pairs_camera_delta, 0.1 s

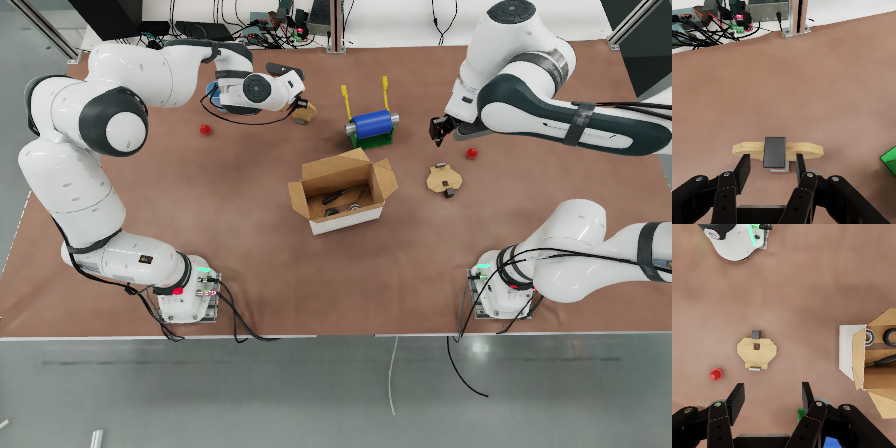R 309 -229 824, 7 35 94, -97 24 -1, 65. L -150 -443 1109, 16 -28 95, 96 25 -8, 54. Camera 1051, -1 -30 -95

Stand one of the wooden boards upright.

R: position x=+0 y=+0 z=+0 rotation rx=-0.1 ry=+0.0 rz=+0.0 grip=-1 | L: position x=+3 y=-3 z=+7 rotation rx=+0.1 ry=+0.5 rz=+0.0 grip=+1
